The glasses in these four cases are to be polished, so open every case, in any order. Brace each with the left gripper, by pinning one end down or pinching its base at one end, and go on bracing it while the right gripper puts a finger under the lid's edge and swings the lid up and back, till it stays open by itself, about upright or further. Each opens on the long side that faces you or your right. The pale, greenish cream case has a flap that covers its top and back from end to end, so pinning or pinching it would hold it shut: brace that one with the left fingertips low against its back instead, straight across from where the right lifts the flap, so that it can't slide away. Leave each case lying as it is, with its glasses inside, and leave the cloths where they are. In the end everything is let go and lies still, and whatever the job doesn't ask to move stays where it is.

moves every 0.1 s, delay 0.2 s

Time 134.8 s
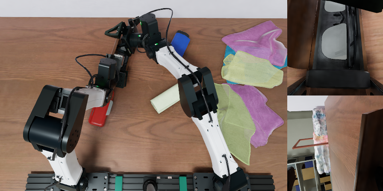C571 R465675373405524518523597491092 L473699347521568570597496476064

R492498500
R494497499
R495497499
R496497499
R496498498
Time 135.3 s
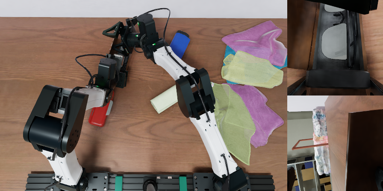C571 R463676374405524519523597491092 L473699347521568570597496476064

R496499498
R497500498
R498500498
hold
hold
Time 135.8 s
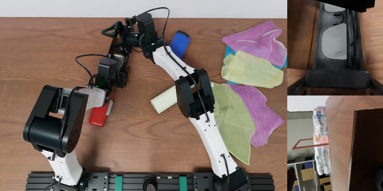C571 R462675374405524519523597492092 L473699347521568570597496476064

hold
hold
R503498499 L500501499500500500522
R506495498 L500501499500500500522
R510490497 L499490496501499499513
R514486495 L497480491
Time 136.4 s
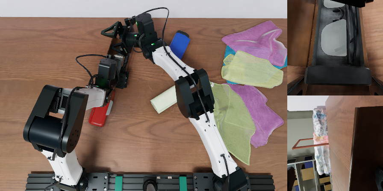C571 R462675373405524518523597492092 L473700346521570569597496475078

R523472484501498499500 L494468479498499499500
R529451474503496499500 L492455473498499499500
R531440459507494499500 L489448467499499499500
R531441449509493500500 L486451461499499499500
R526458439508493499500 L482461453498499499500
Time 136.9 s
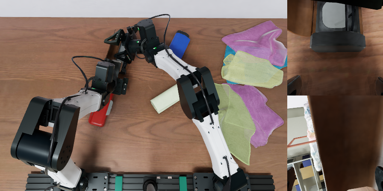C571 R466678365406531514528595484092 L470696335519578560597496474084

R521476434506492498500 L479468451498498499500
R517489431504492497500 L478474450499498499500
R511492428505492497500 L478477450499498499500
R507491427505491497500 L478481449500498499500
R507492429506492497500 L478484449501499499500
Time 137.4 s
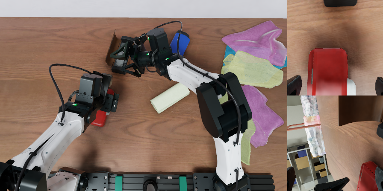C571 R475670340406535506534593487092 L463685311518584551596495474084

R506496436506494498500 L480489451502499499500
R505503441506495497500 L481494454502499499500
R502511453504496497500 L485504465
R500516464504497497500 L488512474503499499500
R499516480504499498500 L494517487
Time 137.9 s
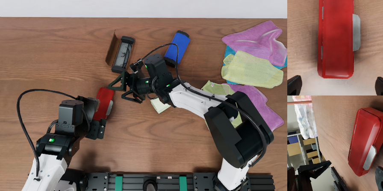C571 R475673312408539495539592492092 L454682287517587547597495475084

R499516490504500499500 L497519496
R501511497503501499500 L499510503503499499500
R506513498 L498503504503498499500
R508511497 L498498505503498499500
R508509497 L498497505503498499500
